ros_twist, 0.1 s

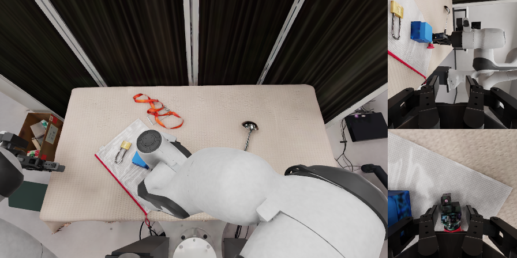R 376 144 28, 0 0 -100, -33 -94 0, 43. L 334 475 200, -8 -98 -20, -3 -20 98, 42. Camera 196 19 867, 39 1 -92, 2 -100 -1

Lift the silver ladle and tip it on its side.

right_twist: {linear: {x: 0.000, y: 0.000, z: 0.000}, angular: {x: 0.00, y: 0.00, z: 0.00}}
right_gripper: {position: 0.043}
left_twist: {linear: {x: 0.000, y: 0.000, z: 0.000}, angular: {x: 0.00, y: 0.00, z: 0.00}}
left_gripper: {position: 0.042}
